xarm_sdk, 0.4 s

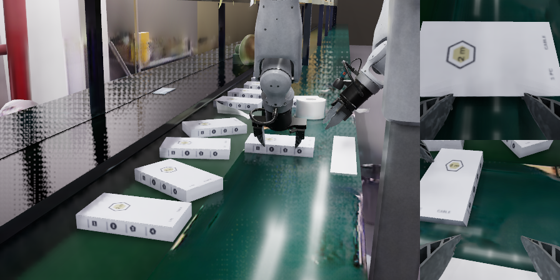R 184 -282 61, 64 8 -76, 13 -99 0, 72. L 302 -114 26, 2 -49 -87, -100 -3 0, 83. Camera 154 1113 397, 26 -92 -28, -96 -27 0
right.set_servo_cartesian([183.6, -281.7, 60.5, 179.7, -40.1, 7.8])
right.set_gripper_position(740)
left.set_servo_cartesian([302.2, -114.5, 25.6, -179.7, -29.3, -88.2])
left.set_gripper_position(850)

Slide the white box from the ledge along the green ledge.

right.set_servo_cartesian([182.6, -282.1, 60.2, 179.7, -40.1, 7.7])
right.set_gripper_position(745)
left.set_servo_cartesian([299.2, -143.6, 25.3, -179.9, -29.7, -87.1])
